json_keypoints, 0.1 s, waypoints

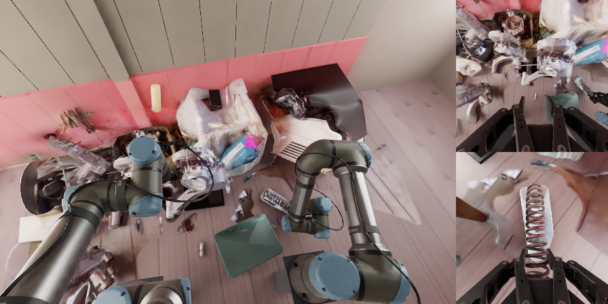R 353 -448 76, 25 21 -95, 67 -74 1, 48. L 380 175 623, 17 3 -99, 17 -99 0, 51. Camera 15 -6 1387, 52 -7 -85, -14 -99 0
{"right": {"points": [323.2, -474.1, 189.8, 329.7, -423.2, 76.1, 375.6, -473.7, 76.6]}, "left": {"points": [359.5, 171.1, 741.6, 385.8, 139.9, 623.4, 373.8, 209.4, 623.4]}}

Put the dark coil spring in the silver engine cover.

{"right": {"points": [320.6, -476.2, 183.6, 341.1, -439.8, 70.2, 359.9, -460.3, 70.4]}, "left": {"points": [359.5, 171.2, 741.7, 385.6, 139.7, 623.5, 373.7, 209.8, 623.5]}}
